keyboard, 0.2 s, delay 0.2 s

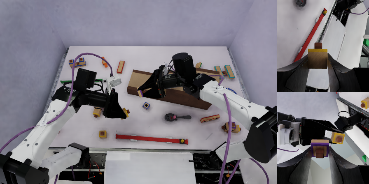R 4 576 343, -94 34 3, 30 87 -39, 31. L -75 624 267, 89 46 0, 32 -62 -71, 31. Camera 836, -2 86 51, 100 2 0

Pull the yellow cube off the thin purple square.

R> a2 f3 s4 k1 q1 x31 L> d2 r7 w6 i3 e1 l2 x31
